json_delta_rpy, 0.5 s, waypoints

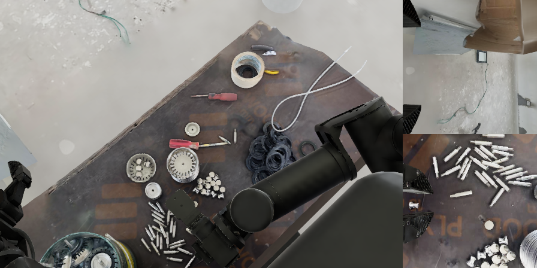R 162 1 61, 2 0 -100, -7 -100 0, 27. L 593 230 249, 81 -12 -57, -15 -99 0, 105. Camera 165 29 995, 21 -23 -95, -73 -68 0

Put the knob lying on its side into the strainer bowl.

{"right": {"position": {"x": -38.9, "y": 0.6, "z": -25.6}, "rotation": {"roll": 0.0, "pitch": 0.9, "yaw": -0.4}, "grip": 0.27}}
